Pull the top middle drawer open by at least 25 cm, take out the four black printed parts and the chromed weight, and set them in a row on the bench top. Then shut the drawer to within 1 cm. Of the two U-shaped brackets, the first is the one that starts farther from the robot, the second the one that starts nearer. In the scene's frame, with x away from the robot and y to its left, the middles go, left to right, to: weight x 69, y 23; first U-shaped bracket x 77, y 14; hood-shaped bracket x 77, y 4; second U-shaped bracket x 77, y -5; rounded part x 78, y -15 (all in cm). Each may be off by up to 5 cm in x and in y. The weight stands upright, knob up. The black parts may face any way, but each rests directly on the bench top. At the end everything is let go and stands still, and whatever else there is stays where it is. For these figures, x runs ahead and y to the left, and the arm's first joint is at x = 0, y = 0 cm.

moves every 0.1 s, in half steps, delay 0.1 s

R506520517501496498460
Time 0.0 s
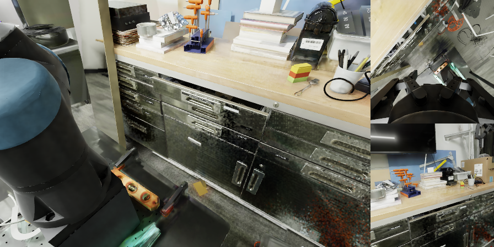C540 R495511362499600498521498402085

R510542534503492495460
R517576563507484492460
R519594578509478489460
R521606591511470485460
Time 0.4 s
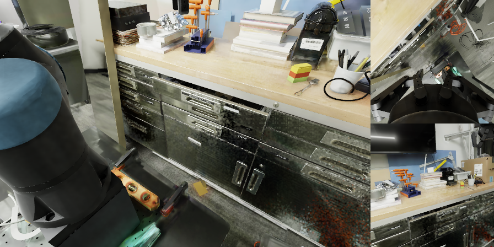C540 R499521372505600502529501404045

R521606591513466482460
R518608592514462480467
R518608592514460480483
R518610592514458480495
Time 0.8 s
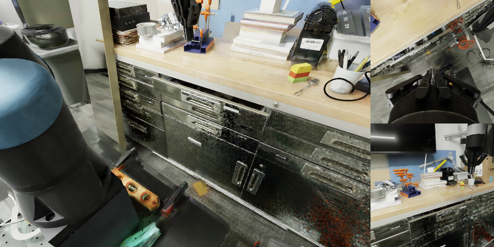C540 R503540389516598514551504414001

R519610590514458480500
R519612587514460480500
R519612587514462480500
R521614584513466482499
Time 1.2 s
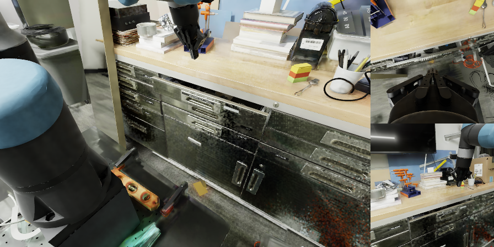C540 R508559406524593528571503430001

R520616581511468485499
R522618573508476491499
R524618570507482492499
R521598552502492497499
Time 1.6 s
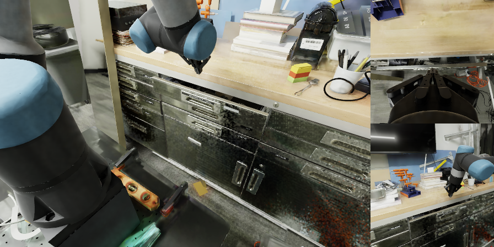C540 R514580421526589538582501442001

R516578537
R504542516
R499520506
R496504500
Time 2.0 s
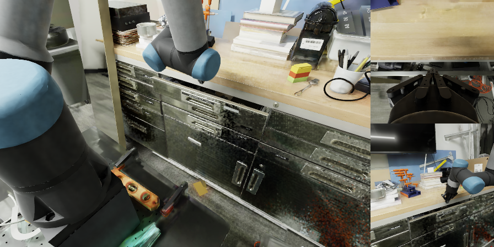C540 R516589426526588539583500444001

R497504498
R497504498
R497504498
R497502498
R497502498
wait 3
R505518507
R510536515
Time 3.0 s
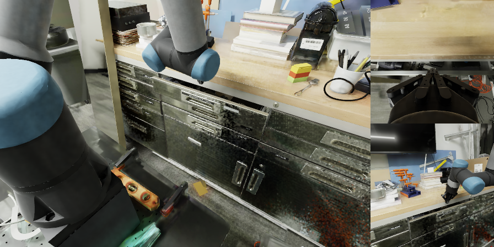C540 R516590426526589539583500444001

R516554523
R518556524
R516552523
R515546522
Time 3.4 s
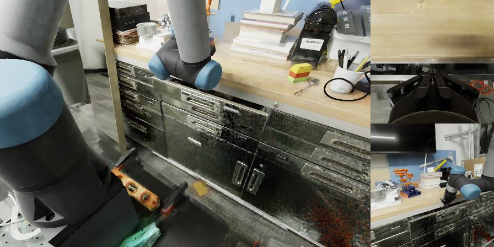C540 R518600430526589538583500444001

R510536515
R507528511
R498514496
R492504486
